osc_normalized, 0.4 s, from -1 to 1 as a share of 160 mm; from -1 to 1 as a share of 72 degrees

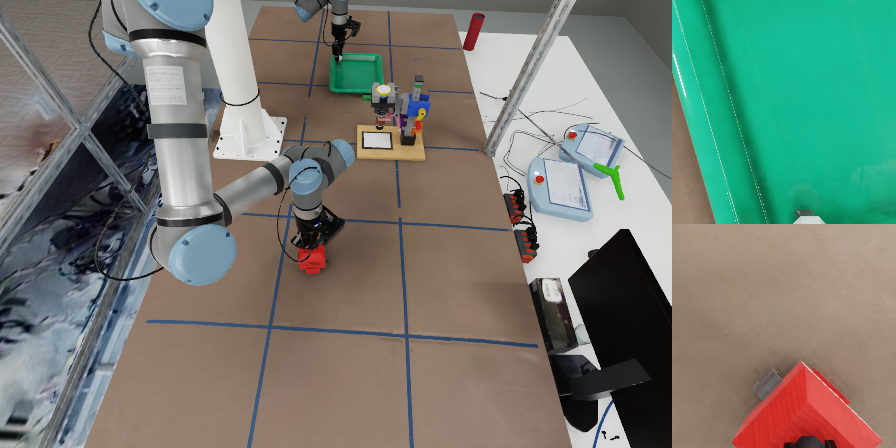R 311 -570 113, 0 0 -100, -58 -81 0, 23. L 326 595 41, 0 0 -100, -25 -97 0, 53. Camera 410 -1103 1005, -3 57 -82, 100 6 1

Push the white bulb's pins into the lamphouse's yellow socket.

[0.000, 0.000, 0.000, 0.000, 0.000, 0.000, 0.99, 0.002, -0.002, -0.004, 0.000, 0.000, 0.000, 0.71]
